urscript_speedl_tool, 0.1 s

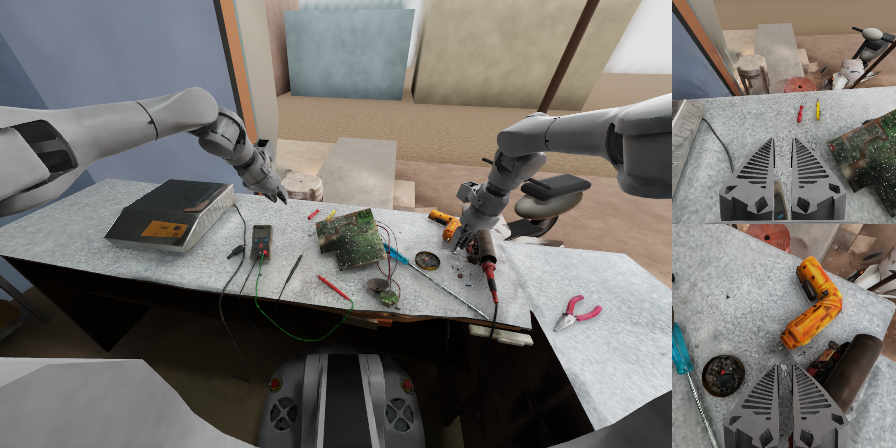R 410 541 617, -5 98 18, 96 0 29, 24. L -186 425 717, 15 82 56, 96 0 -26, 31. Base. Camera 573, 0 59 81, 100 -1 0

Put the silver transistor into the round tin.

speedl(in_tool([-0.011, -0.002, 0.040, 0.00, 0.00, 0.00]), a=5) # right
rq_move(204) # right
speedl(in_tool([0.000, 0.000, 0.000, 0.00, 0.00, 0.00]), a=5) # left
rq_move(186) # left
set_base([0.000, 0.000, 0.00])
